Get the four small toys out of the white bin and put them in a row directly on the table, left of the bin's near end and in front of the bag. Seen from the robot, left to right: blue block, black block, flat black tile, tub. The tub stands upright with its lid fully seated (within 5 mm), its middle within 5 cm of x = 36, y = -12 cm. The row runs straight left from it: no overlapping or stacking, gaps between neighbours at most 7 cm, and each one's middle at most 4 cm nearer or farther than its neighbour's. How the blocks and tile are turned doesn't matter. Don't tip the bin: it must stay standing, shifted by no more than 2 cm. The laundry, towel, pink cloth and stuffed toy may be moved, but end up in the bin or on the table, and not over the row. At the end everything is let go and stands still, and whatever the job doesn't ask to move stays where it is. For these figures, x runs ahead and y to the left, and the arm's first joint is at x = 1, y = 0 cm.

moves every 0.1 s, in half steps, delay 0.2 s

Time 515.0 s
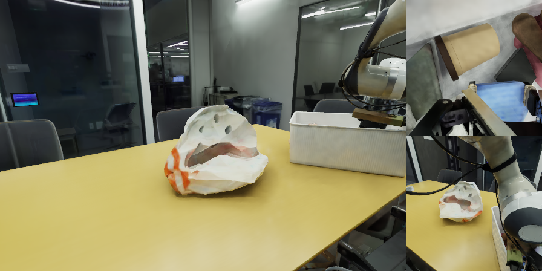C515 R647585449485599503427487567053e628442366

R500500496
hold
hold
hold
hold
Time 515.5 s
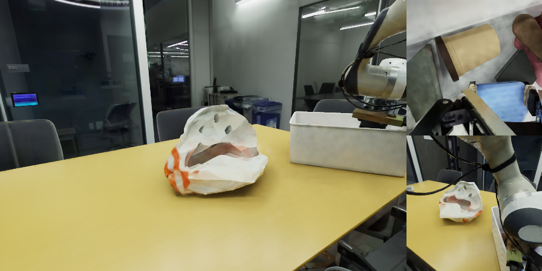C515 R647585449485599503427487567053e628442366

hold
hold
hold
hold
hold
hold
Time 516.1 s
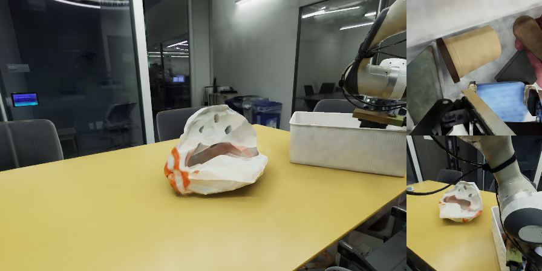C515 R647585448485599503427487567053e628441365

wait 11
R500476500
R500452500
R500414500
R500386500
R499358498
R496340496
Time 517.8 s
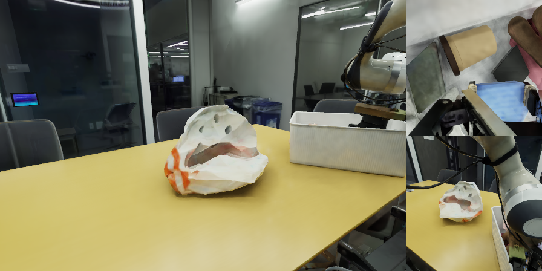C515 R647579449484599503426486566053e628439362

R495332494
R491330491
R467348474500504496490
R443364457499506494490
R408412432498506492490
